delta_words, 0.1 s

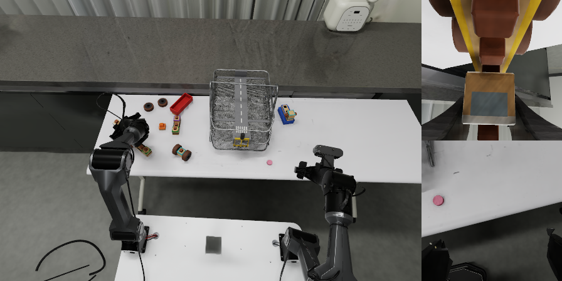R 354 735 327, 14 83 53, 97 -1 -24, 87. L -411 826 594, -66 57 49, -60 0 -80, 31. Camera 938, -1 85 53, 100 1 0

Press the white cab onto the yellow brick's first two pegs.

R right 0 tipaway 0 open 1 L left 2 up 16 away 1 tipaway 1 tipleft 1 close 14
